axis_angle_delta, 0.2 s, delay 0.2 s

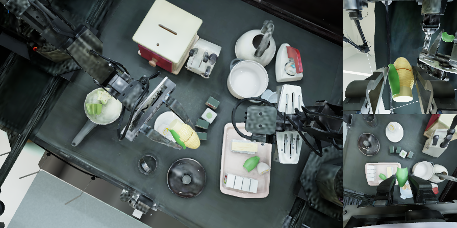R 12 -145 197, -8 35 -93, 92 38 6, 28. L -94 -4 237, -20 -98 2, 98 -20 -1, 40. Camera -114 17 717, 10 5 -99, 46 -89 0

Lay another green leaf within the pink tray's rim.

right position: 1.8 -7.4 -8.1; rotation: -0.29 -0.13 0.95 16.9; gripper: 0.0
left gripper: 0.0
